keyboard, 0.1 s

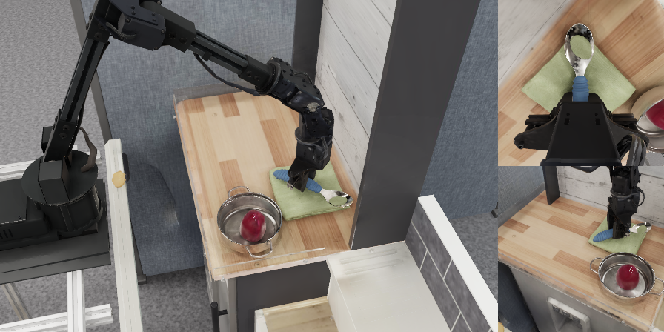R 84 678 633, -2 100 0, -52 -1 -85, 21. Camera 702, 0 72 70, 100 0 0

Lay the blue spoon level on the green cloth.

> r1 z35
